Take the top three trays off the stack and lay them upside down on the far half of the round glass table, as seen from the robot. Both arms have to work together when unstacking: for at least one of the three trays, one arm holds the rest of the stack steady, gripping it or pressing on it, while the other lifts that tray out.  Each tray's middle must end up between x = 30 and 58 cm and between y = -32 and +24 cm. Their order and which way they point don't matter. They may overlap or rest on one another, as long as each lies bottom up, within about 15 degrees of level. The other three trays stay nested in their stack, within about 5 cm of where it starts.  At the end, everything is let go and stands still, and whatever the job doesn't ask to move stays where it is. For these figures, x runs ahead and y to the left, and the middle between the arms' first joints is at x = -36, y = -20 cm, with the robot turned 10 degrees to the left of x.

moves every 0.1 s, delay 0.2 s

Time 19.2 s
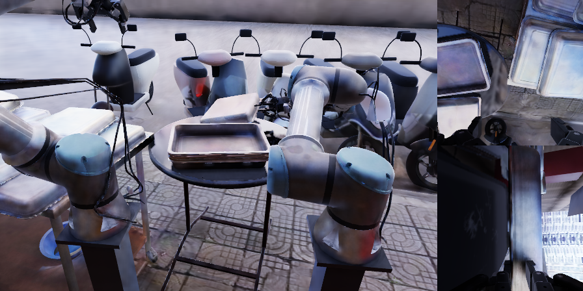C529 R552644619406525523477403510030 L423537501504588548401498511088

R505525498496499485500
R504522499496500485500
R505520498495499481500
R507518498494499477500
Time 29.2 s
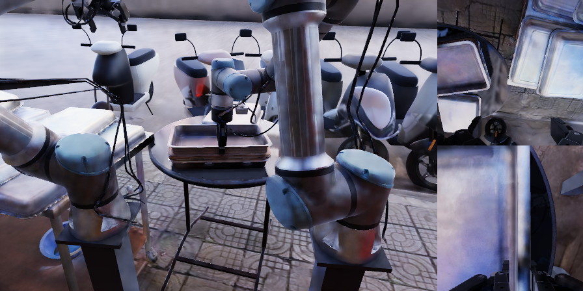C529 R509638497499600497507497400025 L423537501504588548401498511088

R500474506529501502480
R500474507529501502482
R500474507529501502484
R500474508529500502485
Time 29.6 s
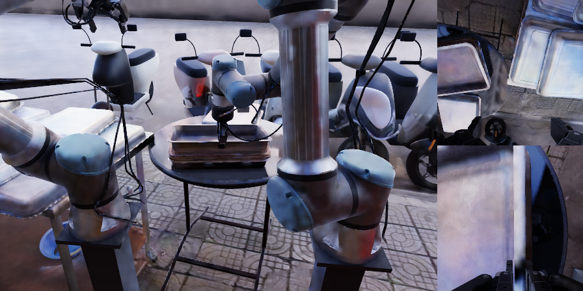C529 R508632499497598522506522403015 L423537501504588548401498511088

R500474507526500502486
R500473507524500502486
R500473505519500501490
R500473504514501501490
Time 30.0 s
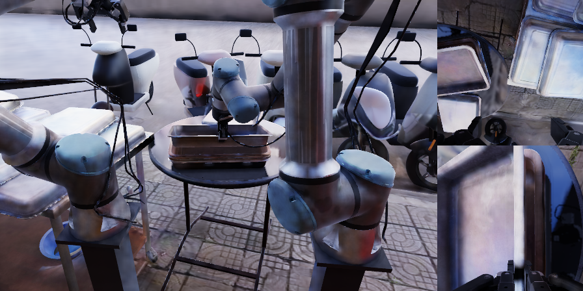C529 R508627501496591541506541409014 L423537501504588548401498511088

R500474503509501501490
R500474502505501500490
R500475501
R500475501
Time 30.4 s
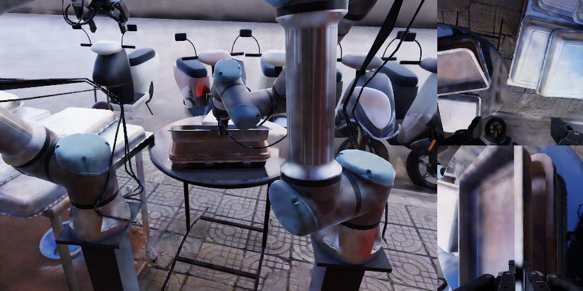C529 R508620502495585553505553415012 L423537501504588548401498511088

R500480501
R500485502
R500490501
R500494501
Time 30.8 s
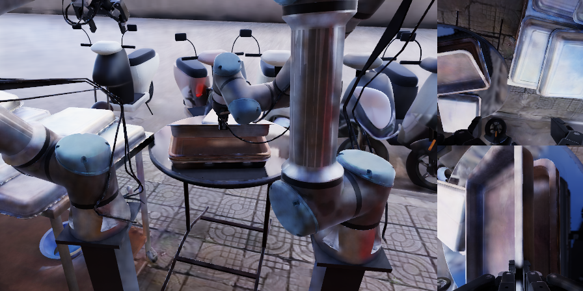C529 R509615502496584554505554416011 L423537501504588548401498511088

R500496501
R500497501
R500498502
R500498502
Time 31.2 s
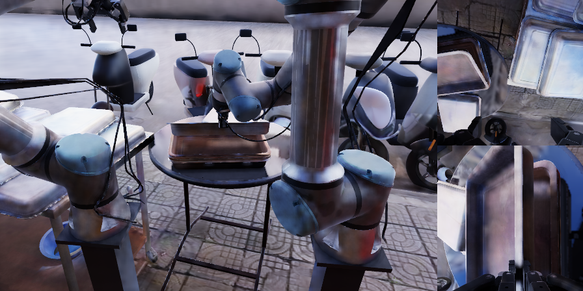C529 R509614502496584554505554416011 L423537501504588548401498511088

R500498501
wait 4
R500498504500501501490
R501491512499504503490
R503479525498509506490
R507464539497516509490
R512448552496522512490
R519431561495528515490
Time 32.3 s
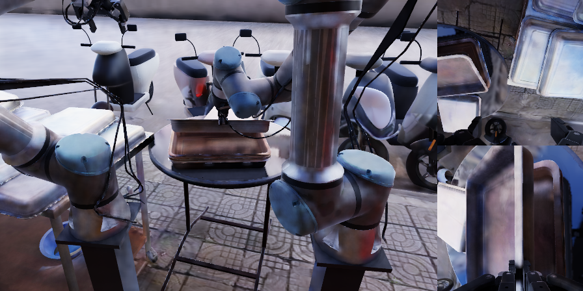C529 R509611505496584554501554416011 L423537501504588548401498511088

R527415565494533517490
R535400564493537519490
R542388559493539520490
R535411542494531516490
